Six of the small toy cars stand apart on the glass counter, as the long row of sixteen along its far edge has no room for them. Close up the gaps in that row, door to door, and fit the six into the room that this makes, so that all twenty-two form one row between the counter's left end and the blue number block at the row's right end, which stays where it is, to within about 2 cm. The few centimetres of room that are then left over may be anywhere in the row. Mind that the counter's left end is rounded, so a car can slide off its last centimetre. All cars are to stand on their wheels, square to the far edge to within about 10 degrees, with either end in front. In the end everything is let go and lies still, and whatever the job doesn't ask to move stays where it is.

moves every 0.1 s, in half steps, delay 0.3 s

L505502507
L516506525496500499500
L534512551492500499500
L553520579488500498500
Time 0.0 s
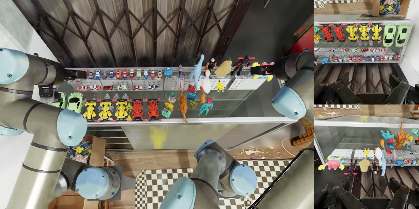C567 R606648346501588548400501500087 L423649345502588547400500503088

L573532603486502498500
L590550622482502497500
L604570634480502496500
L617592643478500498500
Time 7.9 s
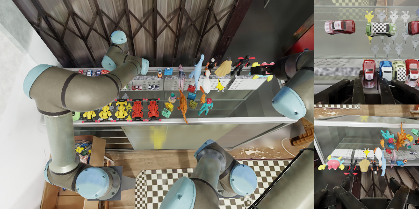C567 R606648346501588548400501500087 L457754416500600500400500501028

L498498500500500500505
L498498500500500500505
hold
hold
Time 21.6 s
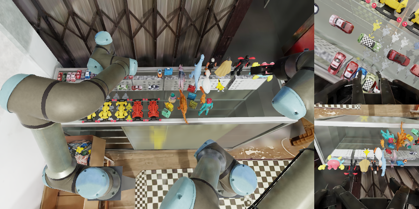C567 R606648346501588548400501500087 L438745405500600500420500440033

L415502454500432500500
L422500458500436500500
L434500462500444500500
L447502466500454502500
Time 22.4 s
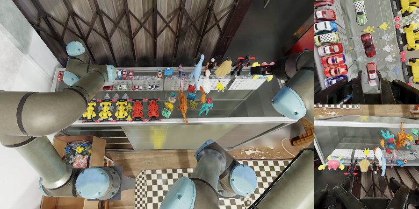C567 R606648346501588548400501500087 L410745391500600500485500401033

hold
hold
hold
L500514498500500500505
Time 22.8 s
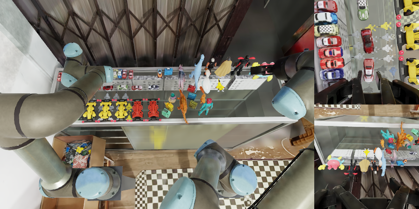C567 R606648346501588548400501500087 L409745390500600500489500401033

L502526498500502500505
L502526498500502500505
L502524500
L500526500
L500534500
L500528498
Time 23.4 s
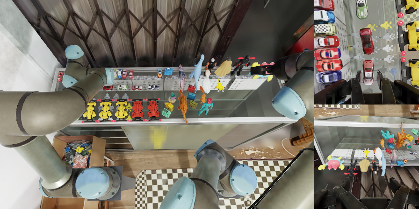C567 R606648346501588548400501500087 L409749390500600500488500401038

L500518500
L500510500
L500506500500500500489
L500504500500500500489
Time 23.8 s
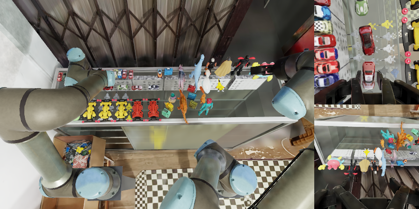C567 R606648346501588548400501500087 L409753390500600500488500401038

L500502500500500500489
hold
hold
hold
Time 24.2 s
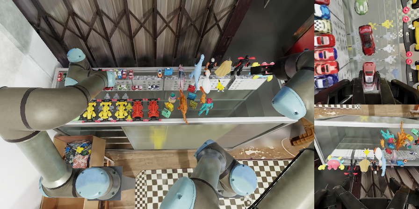C567 R606648346501588548400501500087 L409754390500600500488500401028

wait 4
L500484500
L500466500
L513446506
L526442511
L523462510
L509482506
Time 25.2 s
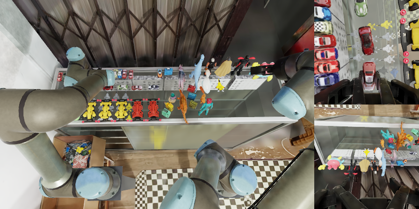C567 R606648346501588548400501500087 L409750389500600500488500401028

hold
hold
hold
hold
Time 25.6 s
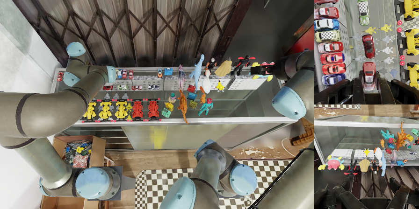C567 R606648346501588548400501500087 L412745391500600500488500401028

L504498503500502500500
L514500511500510500500
L531500520500524500500
L549500531500538500500
L564500538500550500500
L578502542500558500500
L590502545500564500500
L599502546500570500500
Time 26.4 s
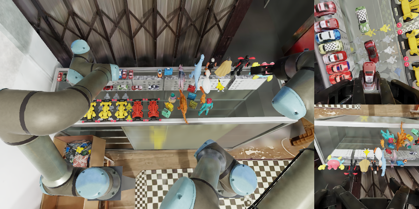C567 R606648346501588548400501500087 L418744395500600500472500404028

L608502546498574500500
L612504543498576500500
L615504539498574500500
L612506532500572500500
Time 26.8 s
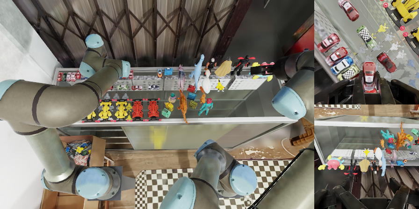C567 R606648346501588548400501500087 L435744403500600500435500424028

L609504528500568500500
L602504520500564500500
L591504516500556500500
L575506511500546500500
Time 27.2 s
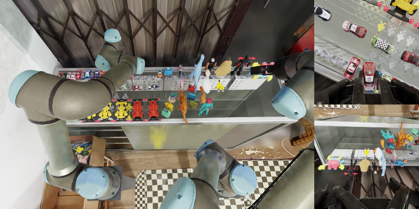C567 R606648346501588548400501500087 L455745410500600500408500461028

L555504508500534500500
L536504504500522500500
L516502501500510500500
L504502499
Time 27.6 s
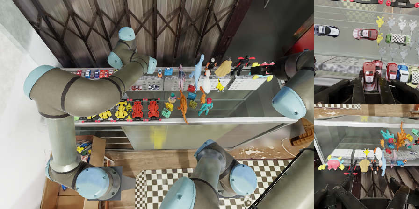C567 R606648346501588548400501500087 L471745413500600500400500494028

hold
hold
hold
L502514500
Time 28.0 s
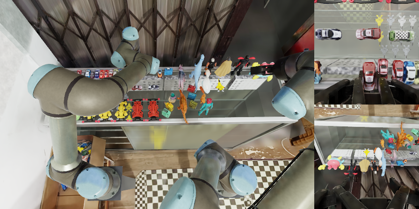C567 R606648346501588548400501500087 L474745414500600500400500501028

L502526500
L502536498
L500534498498500500500
L500526498
L496520499
L492516501
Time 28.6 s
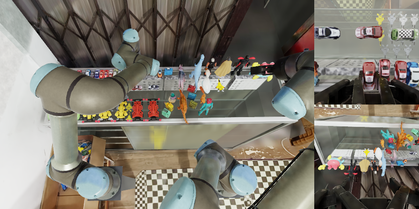C567 R606648346501588548400501500087 L474749414500600500400500501028

L484514499
L480510498
L484504499
L492502499
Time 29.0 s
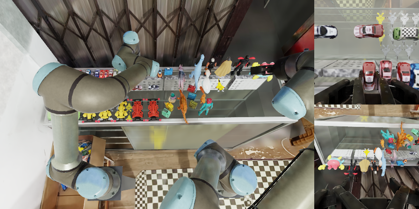C567 R606648346501588548400501500087 L473753414500600500400500501028

L498500500500500500505
L498500500500500500505
L498500500500500500505
hold
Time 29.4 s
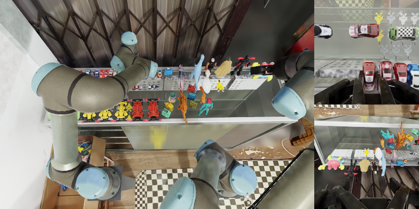C567 R606648346501588548400501500087 L471754414500600500400500501028

hold
hold
hold
hold
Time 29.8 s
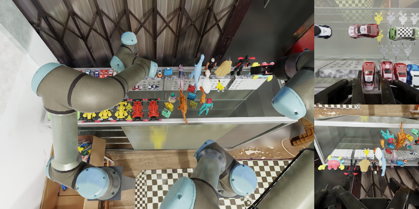C567 R606648346501588548400501500087 L471754413500600500400500501033

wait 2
L500488500
L500476500
L500458500
L500450502
L500464502
L500484502
hold
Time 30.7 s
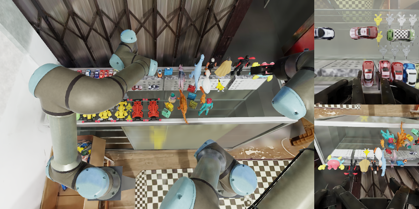C567 R606648346501588548400501500087 L471749413500600500400500501033

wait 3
L498500500500496500500
L492500497500490500500
L483500493500480500500
L472500487500472500500
L462500485500462500500
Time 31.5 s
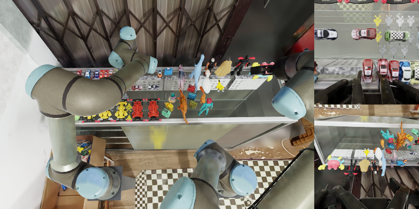C567 R606648346501588548400501500087 L471745414500600500400500500033

L453498479500454500500
L447498476500446500500
L442500473500442500500
L440500471500436500500
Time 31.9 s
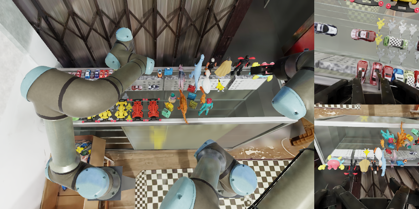C567 R606648346501588548400501500087 L465745411500600500402500481033

L437500466500434500500
L437500464500432500500
L436502462500430500500
L438500462500430500500
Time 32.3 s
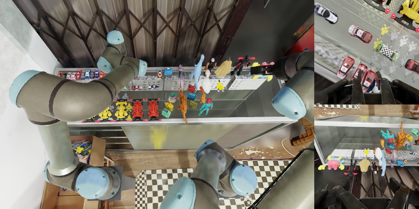C567 R606648346501588548400501500087 L455745406500600500416500446033

L438500460500432502500
L442500461500434502500
L446502462500438500500
L452502463500442500500
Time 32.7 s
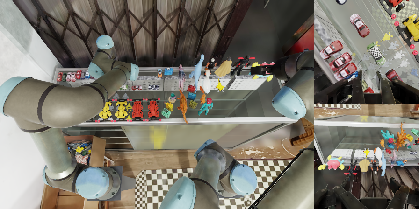C567 R606648346501588548400501500087 L443745400500600500448500415033

L459502466500450500500
L465502469500456500500
L470502474500464500500
L477502480500472500500
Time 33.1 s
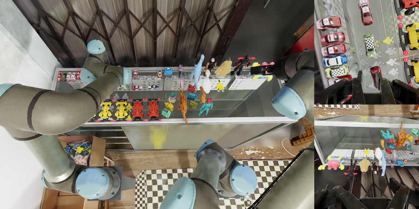C567 R606648346501588548400501500087 L434745393500600500484500401033

L488502488500484500500
L495502495500492500500
hold
hold
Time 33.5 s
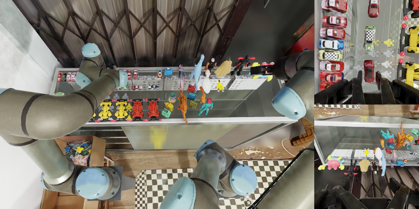C567 R606648346501588548400501500087 L429745389500600500506500400033

hold
hold
L500512498500502500505
L500524498500502500505
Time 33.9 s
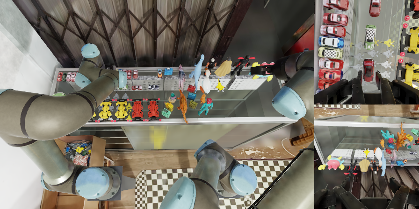C567 R606648346501588548400501500087 L428745388500600500508500400033

L500524498500502500505
L500526498
L500528498
L500534498
L500526500
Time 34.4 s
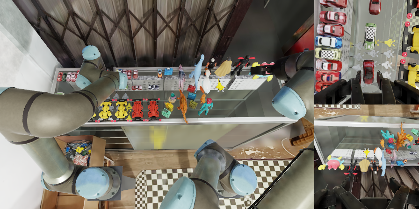C567 R606648346501588548400501500087 L428749388500600500507500400038

L500518500
L500510498
L500506498500500500489
L500504498500500500489
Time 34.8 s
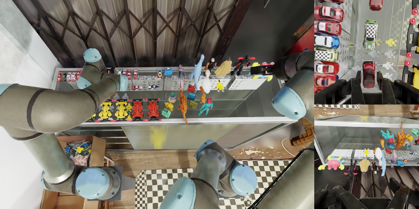C567 R606648346501588548400501500087 L428754388500600500507500400038

L500502500500500500489
hold
hold
hold
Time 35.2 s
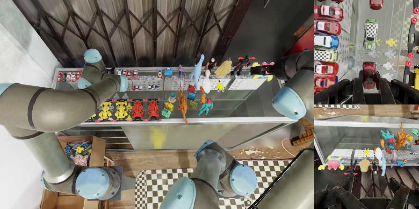C567 R606648346501588548400501500087 L428754388500600500507500400028

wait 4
L500484498
L500466498
L513448506
L528442515
L524460512
L511482506
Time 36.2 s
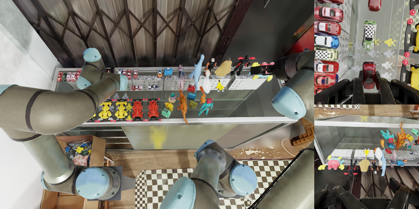C567 R606648346501588548400501500087 L428751388500600500507500400028

hold
hold
L502498502500502500500
L509498508500510500500
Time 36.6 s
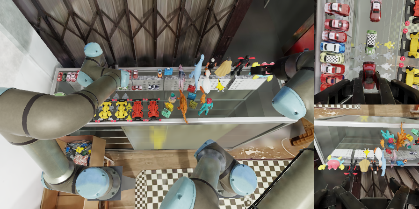C567 R606648346501588548400501500087 L432745389500600500507500400028

L520498516500520500500
L530500524500532500500
L539500529500542500500
L549500533500550500500
L556500537500558500500
L564500538500562500500
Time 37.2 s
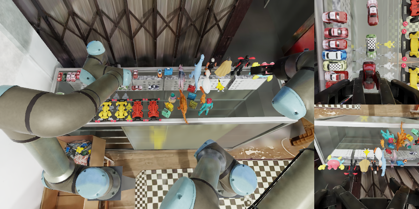C567 R606648346501588548400501500087 L435745392500600500493500400028

L568500539500568500500
L574500540500570500500
L576502538500574500500
L579502536500574500500
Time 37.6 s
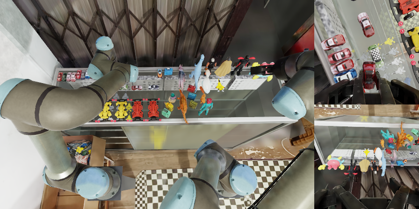C567 R606648346501588548400501500087 L447744400500600500453500412028

L579502535500572500500
L578502532500570500500
L574504528500566500500
L571504523498562500500
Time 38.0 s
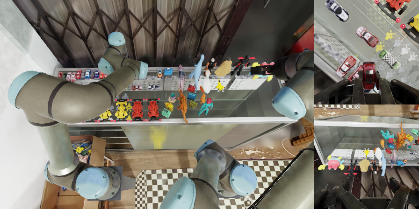C567 R606648346501588548400501500087 L459745406500600500421500438028

L566504520498554500500
L556502516500548500500
L547502512500540500500
L535502510500530500500
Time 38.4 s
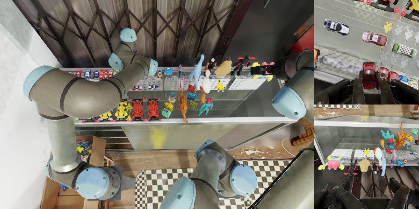C567 R606648346501588548400501500087 L473745411500600500403500475028

L521502508500518500500
L510502502500508500500
L504500501
hold
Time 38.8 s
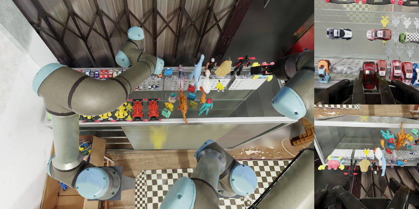C567 R606648346501588548400501500087 L481746413500600500400500500028

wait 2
L502512500
L502524500
L502534500
L500534498
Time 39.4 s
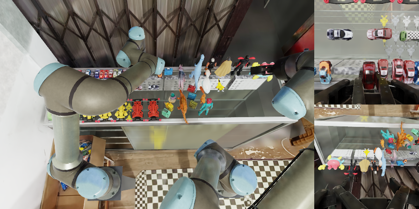C567 R606648346501588548400501500087 L481746414500600500400500501028

L500524498
L494518499
L490516498
L484512499
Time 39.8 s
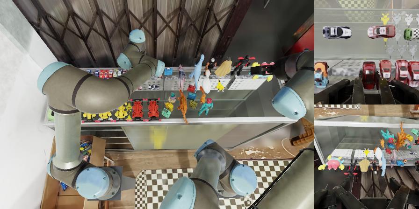C567 R606648346501588548400501500087 L482751414500600500400500501028

L480508498
L484502499
L490502500
L496498501
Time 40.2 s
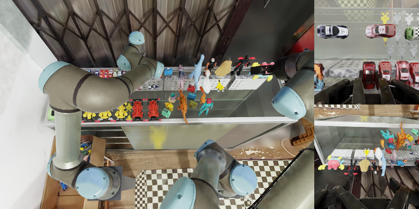C567 R606648346501588548400501500087 L479753414500600500400500501028

L496498501500498498505
L498498500500498498505
L500498500502498500505
hold
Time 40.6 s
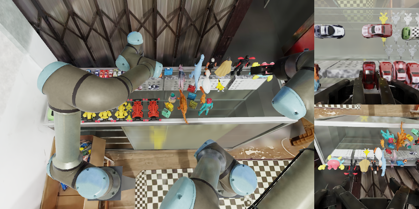C567 R606648346501588548400501500087 L478754414500600500400500501028

hold
hold
hold
hold
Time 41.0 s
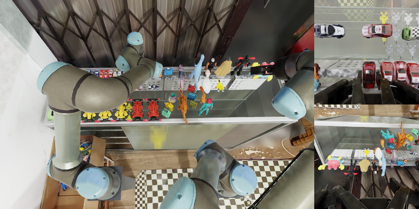C567 R606648346501588548400501500087 L478754414500600500400500501033

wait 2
L498488500
L498476500
L498460500
L500450502
L502464502
L502484502
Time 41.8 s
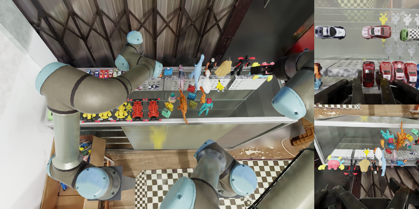C567 R606648346501588548400501500087 L478751413500600500400500500033

hold
hold
hold
hold
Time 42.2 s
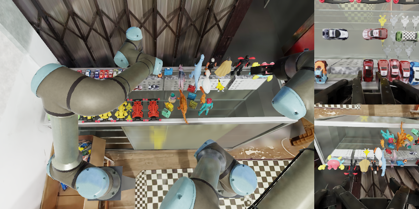C567 R606648346501588548400501500087 L478745414500600500400500500033

L498500498
L495500495498492500500
L487500492498482500500
L482498487500472498500
L477496484500464498500
L471496479500456500500
L468496476500450500500
L463498471500444500500
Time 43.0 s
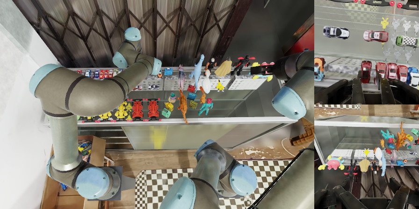C567 R606648346501588548400501500087 L476746412500600500401500488033

L461498471500440500500
L459498468500436500500
L461498467500434500500
L460498464500434500500
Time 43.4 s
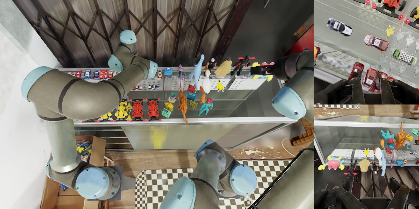C567 R606648346501588548400501500087 L469745407500600500412500452033

L460498464500434500500
L460498464502436500500
L462498465502436500500
L464500465500440500500
